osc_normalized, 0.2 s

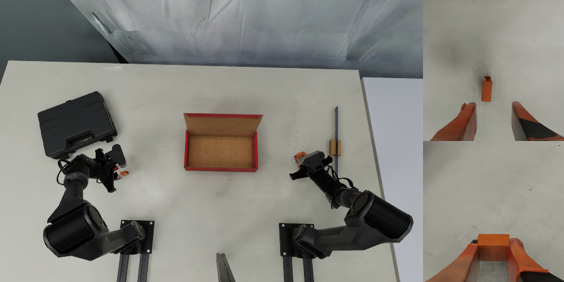R 297 -324 42, 71 26 -66, 42 -90 10, 24. L 216 376 72, 2 -18 -98, -89 -45 7, 32. Camera 60 22 971, 31 0 -95, 2 -100 0

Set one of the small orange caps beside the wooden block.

[0.024, 0.018, 0.006, 0.111, -0.036, -0.002, 0.65, 0.000, 0.000, 0.000, 0.000, 0.000, 0.000, 0.35]
